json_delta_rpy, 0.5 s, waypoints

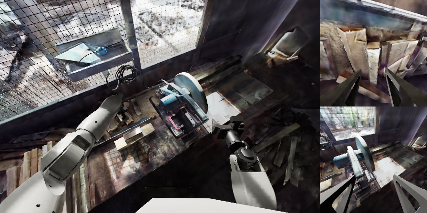R 452 -247 360, 94 1 -35, 0 -100 -1, 89. L 640 379 96, 3 24 -97, -62 76 17, 56. Base. Camera 159 57 949, 54 1 -84, 0 -100 -1

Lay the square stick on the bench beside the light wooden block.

{"left": {"position": {"x": 6.8, "y": 9.0, "z": -14.7}, "rotation": {"roll": 0.2, "pitch": -0.3, "yaw": 0.4}}}
